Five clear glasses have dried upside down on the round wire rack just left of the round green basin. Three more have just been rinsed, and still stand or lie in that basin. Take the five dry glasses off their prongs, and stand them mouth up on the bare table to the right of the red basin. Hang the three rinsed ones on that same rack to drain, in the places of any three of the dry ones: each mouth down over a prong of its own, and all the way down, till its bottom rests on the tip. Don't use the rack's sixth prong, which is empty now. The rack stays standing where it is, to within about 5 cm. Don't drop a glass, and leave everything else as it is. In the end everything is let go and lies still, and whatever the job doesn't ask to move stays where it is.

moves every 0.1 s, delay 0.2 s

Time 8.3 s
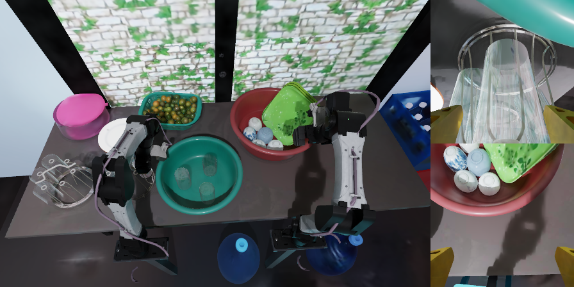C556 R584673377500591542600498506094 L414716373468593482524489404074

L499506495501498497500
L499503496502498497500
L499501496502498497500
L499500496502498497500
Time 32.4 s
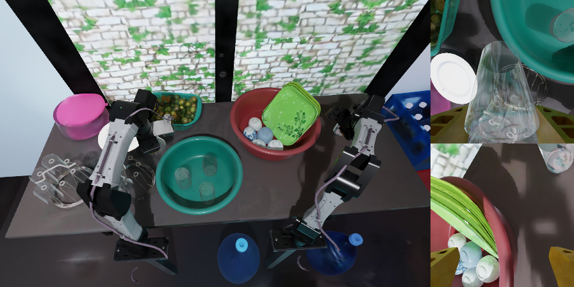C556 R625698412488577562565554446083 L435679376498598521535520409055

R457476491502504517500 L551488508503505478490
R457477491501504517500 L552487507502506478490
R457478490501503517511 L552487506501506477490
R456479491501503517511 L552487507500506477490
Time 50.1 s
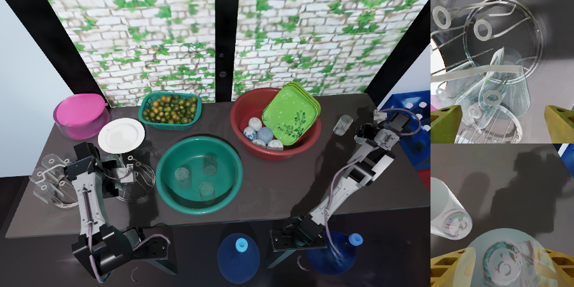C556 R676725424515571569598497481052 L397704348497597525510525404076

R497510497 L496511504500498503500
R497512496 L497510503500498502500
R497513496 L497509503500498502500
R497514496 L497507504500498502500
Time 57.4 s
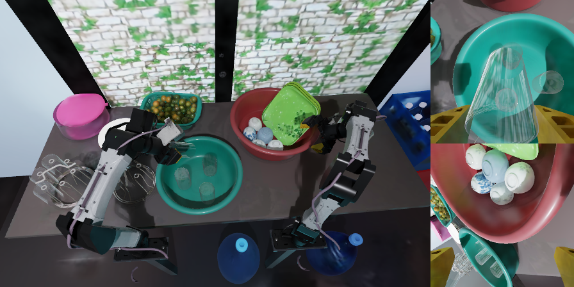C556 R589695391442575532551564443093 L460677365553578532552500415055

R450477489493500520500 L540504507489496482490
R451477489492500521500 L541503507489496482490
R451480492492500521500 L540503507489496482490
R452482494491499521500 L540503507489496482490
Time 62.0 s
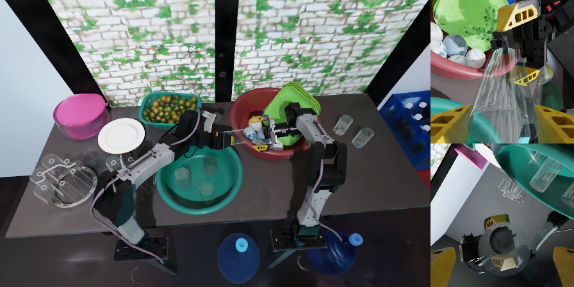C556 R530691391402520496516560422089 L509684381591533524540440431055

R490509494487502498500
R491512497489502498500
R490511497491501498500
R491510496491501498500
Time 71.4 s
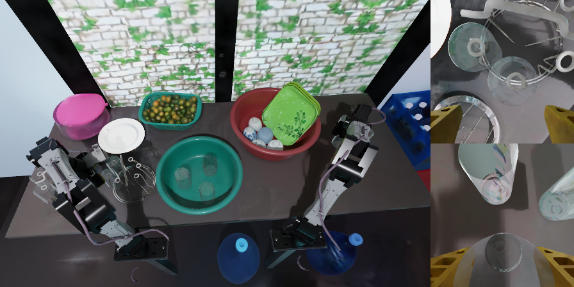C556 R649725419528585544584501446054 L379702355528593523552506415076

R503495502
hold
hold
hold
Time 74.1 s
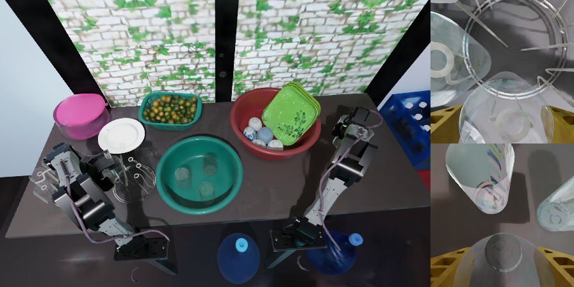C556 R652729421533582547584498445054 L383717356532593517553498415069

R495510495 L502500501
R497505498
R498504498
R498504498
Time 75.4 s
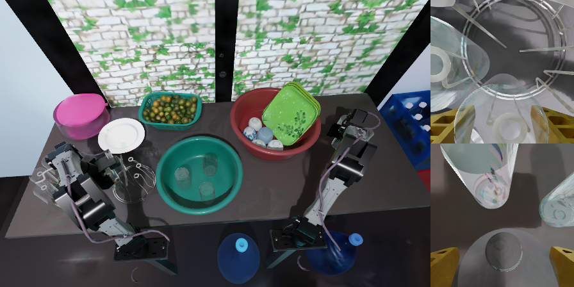C556 R651732420532583546584498446084 L384717357532594516553497415051

R493423484506503502500 L502436499507500506490
R499425493509503500500 L498444504509500507490
R500424490510506504500 L501436502511500509490
R494441487508508510500 L504440498509500507490
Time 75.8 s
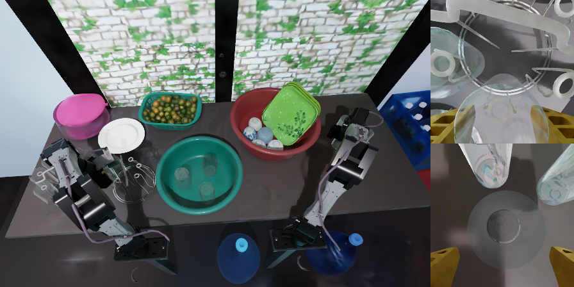C556 R647725413528587540584498446084 L385709355532594514553494415051

R488448485507509514500 L506439497510500508490
R486449490509510515500 L508441499513497508490
R482450491509510516500 L511443500514494506490
R476453493509509516500 L517445503514488503490
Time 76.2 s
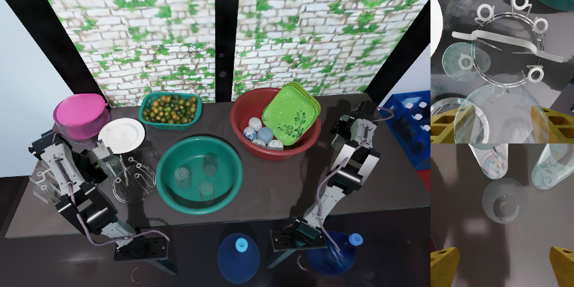C556 R642715407521591536581505441084 L387694353528594518553500415051

R472455496508509516500 L522447507516484500490
R469458497508509517500 L530452509515481495490
R468460498507509517500 L536455509515479491490
R465462498507508517500 L540463511512479487490
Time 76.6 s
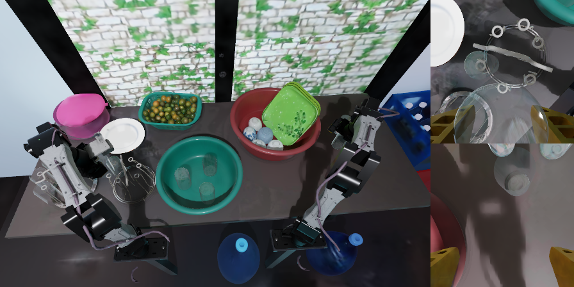C556 R634709401507594533573518434084 L391682354522593529561509421051

R465462499506509517500 L542469511511479485490
R465463499506509517500 L543474511508479482490
R464464500505509517500 L545479509506480480490
R463466500504509517500 L545486508503481478490
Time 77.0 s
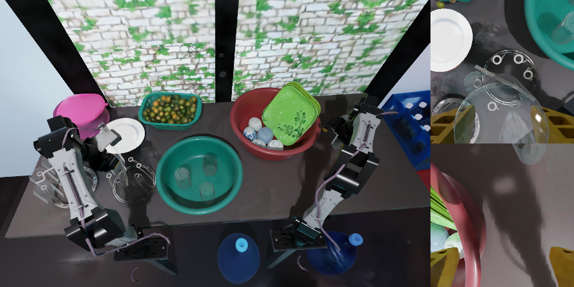C556 R623706397492595529564527428084 L403675357525588540575509434051

R463467500504509517500 L545489508501482477490
R463468500503509517500 L545491507500483477490
R462468500503508517500 L545491507499484477490
R461469501502508517500 L544492506498485477490
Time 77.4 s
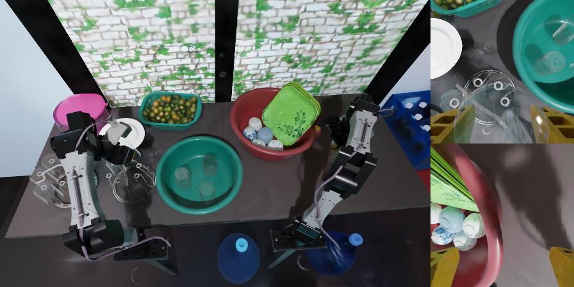C556 R612703395478594526553534422084 L417673362533583546585496447051

R461470501502508517500 L543492505497485477490
R461470501501508518500 L543494505495486478490
R460471500500508518500 L543494505495486478490
R460473499498508518510 L542496506494487478490
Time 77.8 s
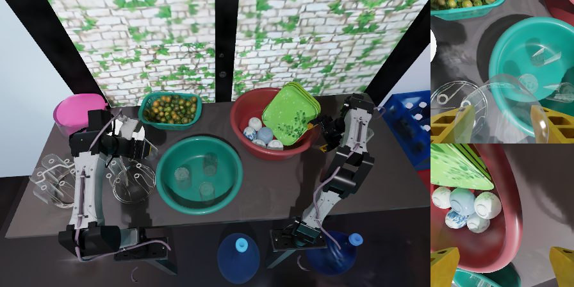C556 R600701394465591522543537418084 L431675366542577547588477458051

R460474499497508518510 L542499506492487479490
R460476499496508518505 L542499506491488479490
R460479499494508519500 L542499507491488480490
R459481498493507519500 L540501508490489480490
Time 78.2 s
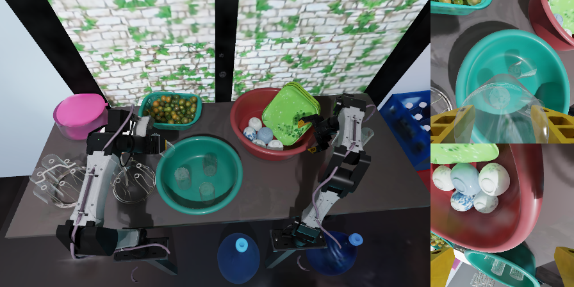C556 R588700392451586517532536413093 L445676370551572548586459469051

R459483498491507520500 L540501507489489481490
R459484498490506520500 L540500507490489481490
R459485498489506520500 L541499506490490481490
R459486499488506520500 L539499506490490481490
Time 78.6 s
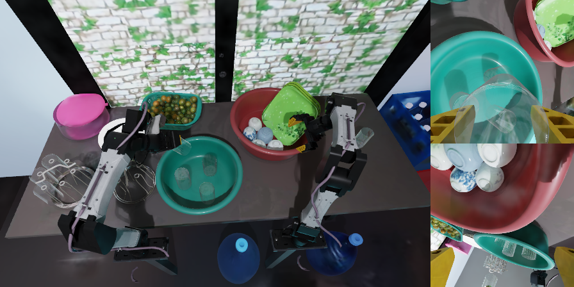C556 R576697391439579512524533408093 L459678373559566547580443481051

R460488499487506520500 L539499506489490482490
R460488498486505520500 L540499506489490482490
R460488498485505520500 L540498507489491482490
R460487498485504520500 L538497508489491482490
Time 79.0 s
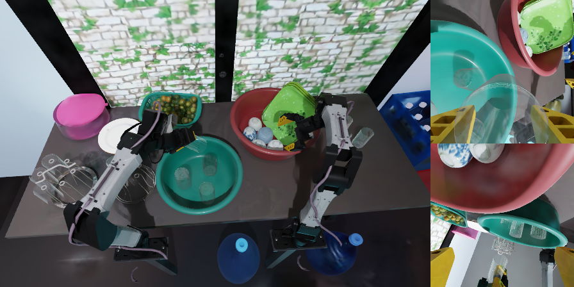C556 R563695390428569507517527405093 L473680376566559547569428493051

R460486498485504520500 L537497508489491482490
R461485499485503520500 L538496508489491482490
R461484499485503520500 L538495508489491481490
R464484500485502519500 L536494509490491482490
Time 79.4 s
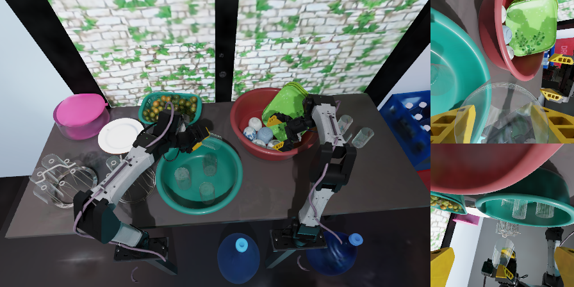C556 R551693388419558499513517402093 L487681379573551546556417504051

R468484501487502518500 L529495509491492484490
R474485503489502516500 L523494508492493487490
R478484503491502514500 L518493508494494489490
R482485503492502513500 L515491507496495490490
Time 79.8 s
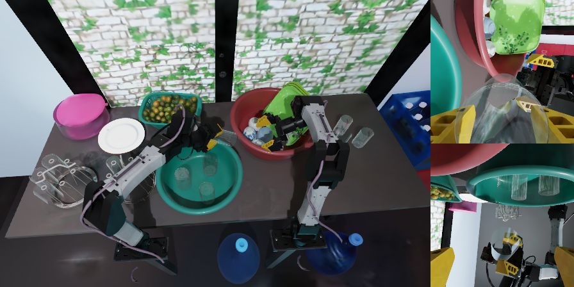C556 R540692387412546491513506401093 L499681382578542547539409515051

R485486503493502511500 L512490507497495491490
R487487503494502510500 L509490506498496492490
R489488503494502509500 L508490505499496493490
R490489503495502509500 L508491505499497494490
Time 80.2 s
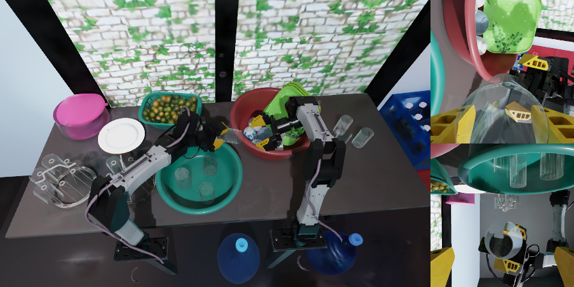C556 R534690386408538488513501401093 L505681384580537547530407522051

R490490504495501508500 L508491504500497495490
R490491503495501508500 L508491505500497495490
R492492504495501507500 L505489505501498496490
R495491504496502506500 L502489504502498497490
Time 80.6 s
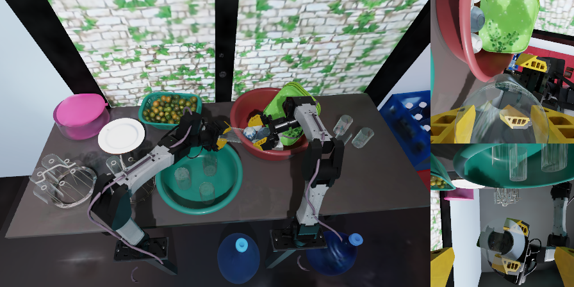C556 R531689386407534487513498401093 L508681385581535548525407525051

R497491504497502506500 L501488504503498497490
R498491504498502505500 L500486504503499497490
R498492504498502505500 L500488503503499498490
R498492504498502505500 L500489503503499498490
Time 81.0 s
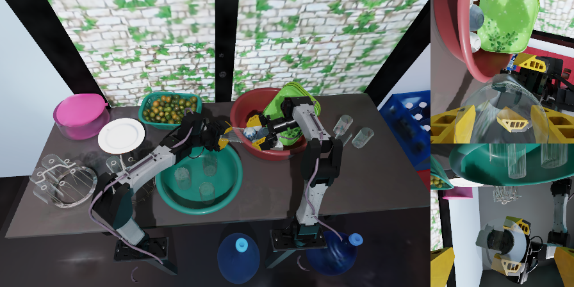C556 R530689386406532486513496401093 L509681385581534548523407527051

R499493503499501504500 L500489503503499498490
R499495503 L500490502503499499490
R500496503 L499491501
R500496502 L499491501
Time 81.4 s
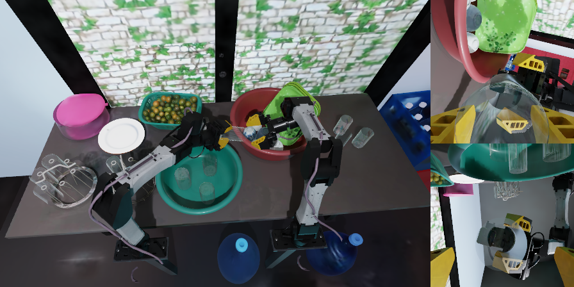C556 R530688387405529487512495401093 L509681385581533549522406526051

R501496501 L500491500
R501497500 L500491500
R501498500 L500491500
L500492500
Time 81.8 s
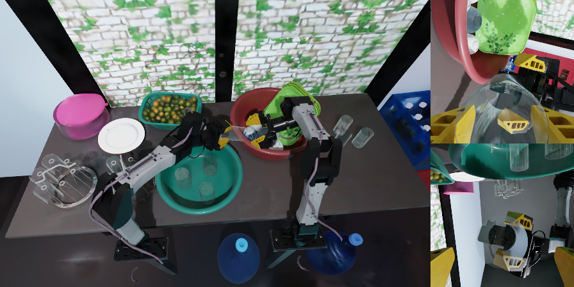C556 R529687387405527487512496401093 L509681386580533550522406526051

L500492500
L500494500
L500495499
L500497499
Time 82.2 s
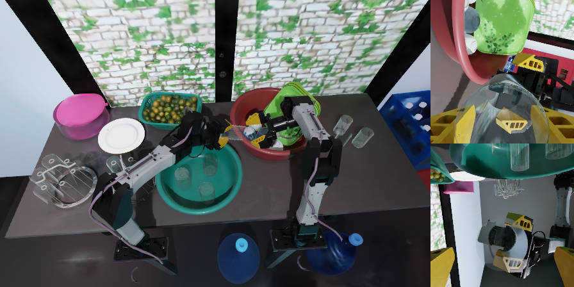C556 R529687387405527487512496401093 L509680386580532550522406525051

L499498499
hold
R489499499501500499493 L500498499
R480498498501501499493 L500498499
R475497493 L500498499
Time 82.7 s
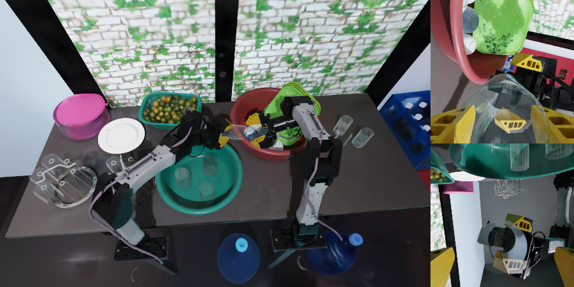C556 R529687388405528487512497401092 L509679386580532550522406525051

R483496487492501499500 L500498499
R487498489491502499500
R488502493493502499500
R487503492493501498500
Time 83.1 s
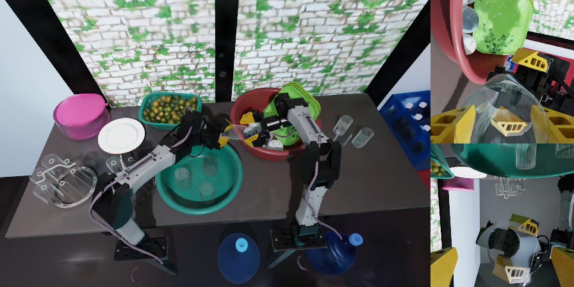C556 R523686388405528488513502401087 L509679386580532550522406525051

R488501491493501498500
R490501493495501498500
R491502493496501498500
R490503493496501498500
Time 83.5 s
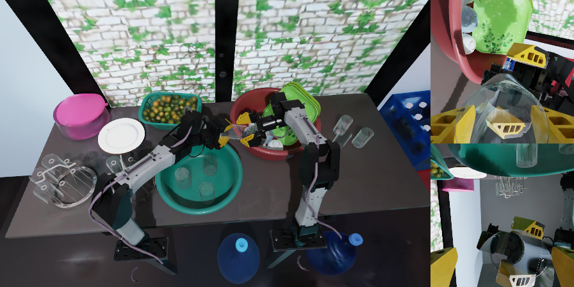C556 R519686389405527488512499401087 L509679386581532550522406525051

R491503493496501498500
R494502492496501498500
R497502492496501498500
R499502493497501498500
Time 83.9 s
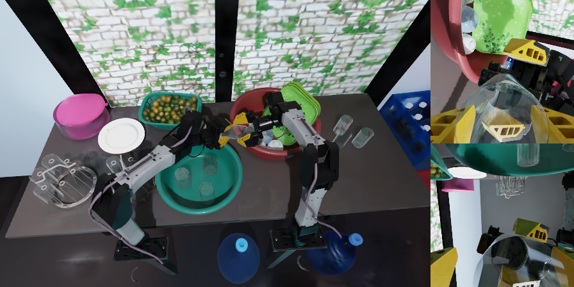C556 R516686389405528488512498401087 L509679386581532550522406525051

R499501493
R499501493
R499501493
R499501495
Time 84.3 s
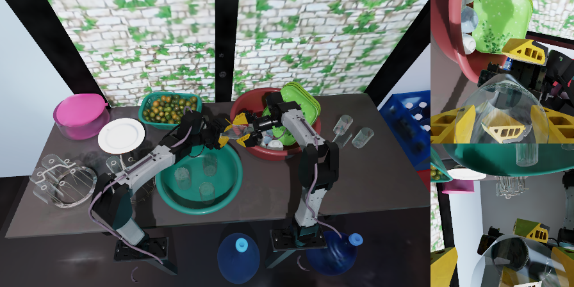C556 R516686388405528488511496401087 L509679386581532550522406525051

R500501497
hold
hold
hold
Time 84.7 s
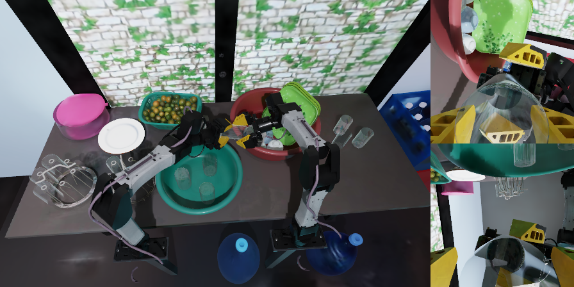C556 R516686387405529488511495401087 L509679386581532550522406525051

hold
hold
R500499500501500501460
R500500500500500501460
R500500500500500500460
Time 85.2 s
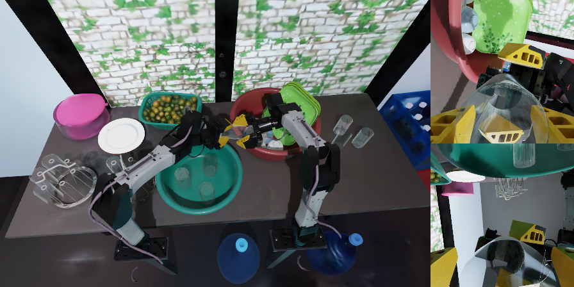C556 R516687387405529488511495401076 L509679386581532550522406525051

R500500501500500500460
R500500501500500500460
R500500501500500500460
L500501499499501499534
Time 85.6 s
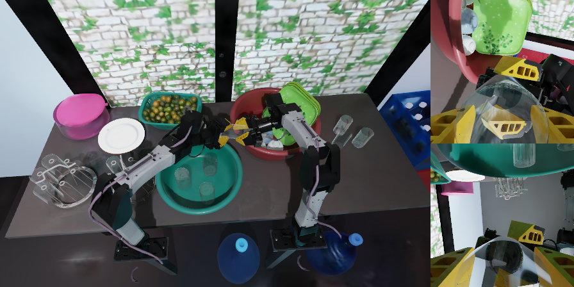C556 R516687386405529488511495401054 L509678386580532551522406524051

L499500499499501499534
R503500503 L495499498500501499526
R506499504499501502490 L491500499
R519500507503502500490 L478504496499500504500
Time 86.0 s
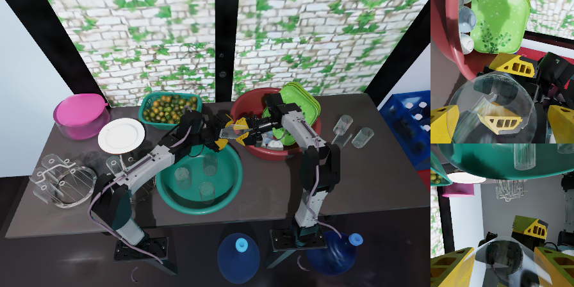C556 R516687387405530488511495401054 L509677385581530550521405523083

R532502510506503498490 L466508495499501508500
R532502512508502497490 L466509496500501507500
R533495512517502495490 L466510497504504511500
R534490508521501492490 L465518496504506516500
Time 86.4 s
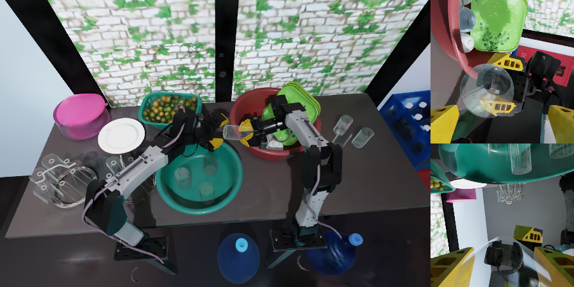C556 R522689386406533490507491401054 L503672383581530550522405521083

R540489505523502489490 L461522497505507520500
R543484504525502487490 L460515499508509519500
R543482502526501487490 L460510498510510519500
R543484501525500486490 L459509498511511518500
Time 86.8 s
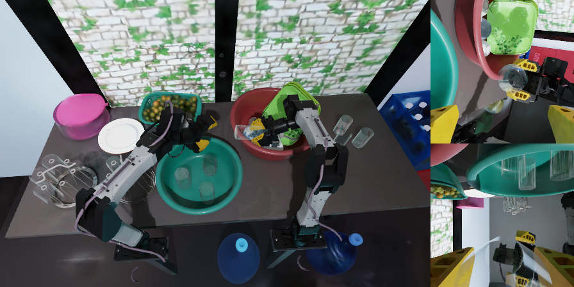C556 R534690388410543498503502400054 L490674381578542548538409518083

R544487501524499486490 L459510498511511518500
R544489501523499485490 L459511498511511518500
R544489500523498485490 L459512498510511518500
R544489498522497484490 L459512498510512518500
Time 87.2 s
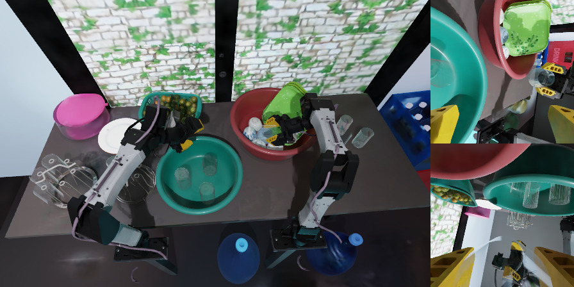C556 R548688388417555509502519402054 L476674378573551545555417506083

R544489498521497483490 L459511498510512518500
R544490498521496483490 L459511498510512519500
R544491498520496482490 L458512498509512519500
R545492497520495482490 L457513499509512519500
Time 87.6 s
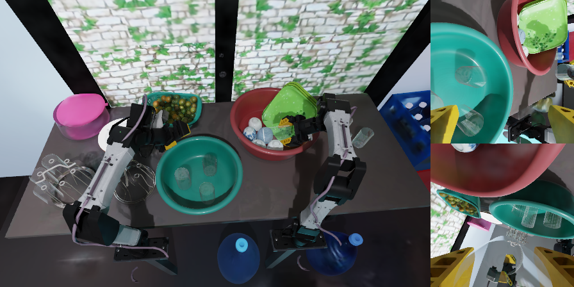C556 R563688387426565519506534406054 L463675376567560544569428494083

R545492497519494481490 L455516501507513519500
R545493497518494481490 L455518501506513520500
R545495498517493480490 L455518501505514520500
R545495498517493480490 L455521501504514520500
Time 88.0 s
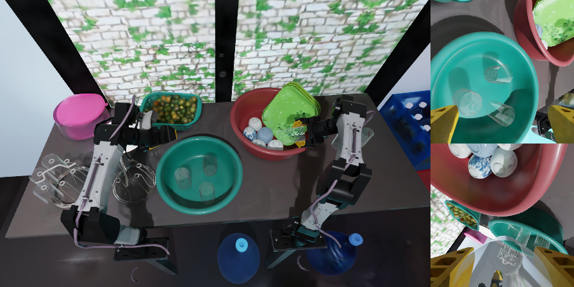C556 R578688387437573528514545412054 L449675374560567543579442480083

R545497498515492479490 L454523502503514520493
R545498499515492479490 L453524502502514520493
R546502501513491479490 L453525501500515520500
R546506501511491480490 L453525500499515520500
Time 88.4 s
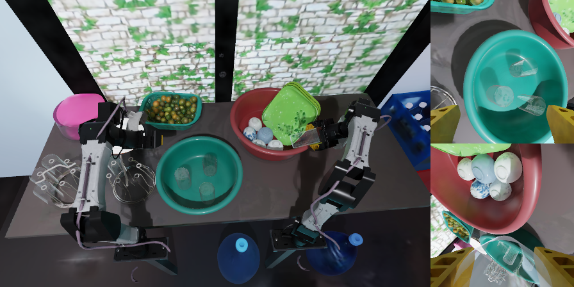C556 R592690385449579534525552418054 L435675372552574543585459466078

R532504501508493485490 L467523501498512515500
R533506502507492485490 L466524500497512514500
R536509502507492485490 L462525498495513515500
R544512502507492483490 L454528498494514516500
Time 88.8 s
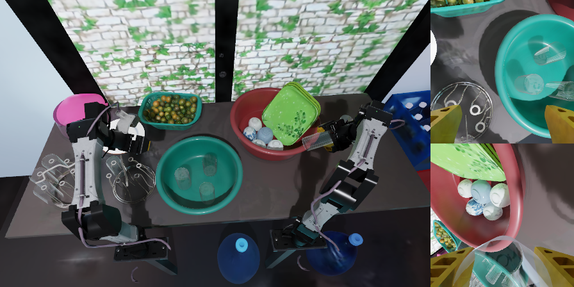C556 R604691385461583539539554425054 L424677371544580541586477454077

R546516502505491482490 L453529499494516517500
R545520502503490483490 L453531498493518516500
R545521503503490483490 L453532497492519516500
R545521503503490482490 L454535497491519515500
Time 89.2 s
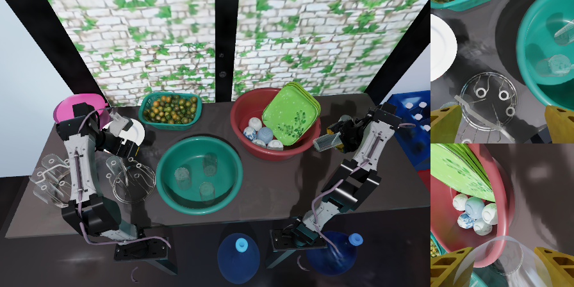C556 R616692386472585545552552432054 L411679370535587536582491443077

R544520503503489482490 L455536498490520514500
R542523502501489483490 L458540499488520513500
R543526503500489484490 L460543501487521512500
R543528504500489484490 L468544502487519509500
